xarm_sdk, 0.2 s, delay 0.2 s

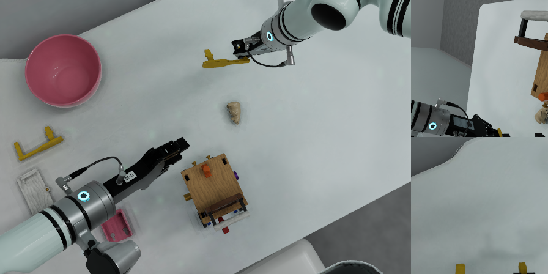R 464 -202 89, 29 19 -94, -26 -93 -26, 7. L 327 3 217, 18 -87 -47, -12 45 -88, 28. Camera 171 35 949, 21 -11 -97, -47 -88 0
right.set_servo_cartesian([464.3, -202.4, 89.4, -164.3, -12.7, -19.2])
right.set_gripper_position(95)
left.set_servo_cartesian([327.4, 3.1, 217.4, -117.8, -1.5, -167.4])
left.set_gripper_position(379)

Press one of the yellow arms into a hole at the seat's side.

right.set_servo_cartesian([429.7, -177.3, 120.1, -160.7, -2.0, -32.2])
right.set_gripper_position(0)
left.set_servo_cartesian([363.9, -19.4, 227.5, -134.3, 4.6, -163.2])
left.set_gripper_position(372)
